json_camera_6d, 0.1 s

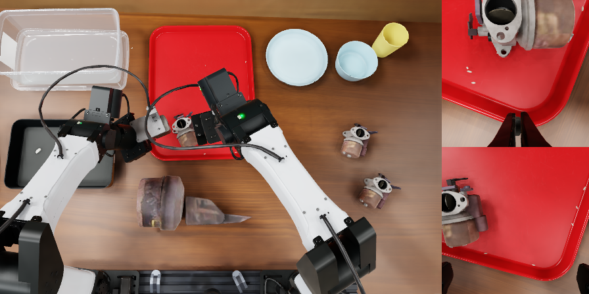R 2 -58 757, -14 -9 99, 96 -27 11, 92. L -180 -20 819, 39 2 92, 40 90 -19, 6. Camera 877, 5 -22 -97
{"right": {"position": [0.002, -0.058, 0.757], "rotation": [-0.257, -0.958, -0.123, 0.956, -0.271, 0.110], "gripper": 0.092}, "left": {"position": [-0.180, -0.020, 0.819], "rotation": [0.831, -0.441, -0.339, 0.401, 0.897, -0.185], "gripper": 0.006}}

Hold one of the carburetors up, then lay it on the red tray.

{"right": {"position": [0.035, -0.059, 0.758], "rotation": [-0.154, -0.982, -0.112, 0.983, -0.164, 0.081], "gripper": 0.092}, "left": {"position": [-0.159, -0.024, 0.838], "rotation": [0.829, -0.464, -0.312, 0.424, 0.885, -0.191], "gripper": 0.000}}
